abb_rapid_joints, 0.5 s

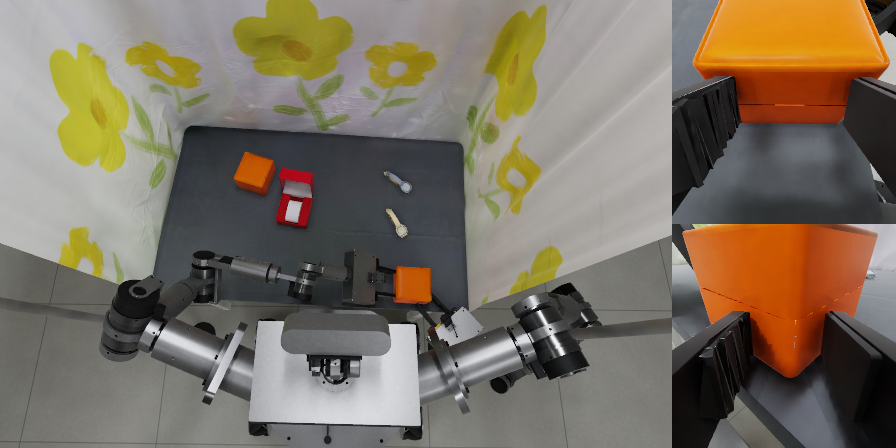R joints -92 62 -4 -80 72 -84 -42, 136 -264 22, 76 64 -14, 64 -77 0, 43. L joints 41 99 -19 -89 -25 45 -15, 183 -152 65, -2 -77 -63, -100 3 -1, 61. Camera -27 -3 1301, 30 1 -95, 3 -100 0
T_ROB_R: MoveAbsJ [-92.0,62.4,-4.2,-80.5,71.7,-84.0,-42.4], vmax, fine, tool0;
T_ROB_R: g_MoveTo 42.8;
T_ROB_L: MoveAbsJ [40.6,99.3,-18.9,-89.5,-25.3,45.2,-14.7], vmax, fine, tool0;
T_ROB_L: g_MoveTo 60.6;

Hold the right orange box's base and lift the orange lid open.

T_ROB_R: MoveAbsJ [-92.0,62.4,-4.2,-80.5,71.7,-84.0,-42.2], vmax, fine, tool0;
T_ROB_R: g_MoveTo 41.5;
T_ROB_L: MoveAbsJ [32.1,101.1,-17.9,-90.4,-30.3,51.9,-20.1], vmax, fine, tool0;
T_ROB_L: g_MoveTo 59.1;
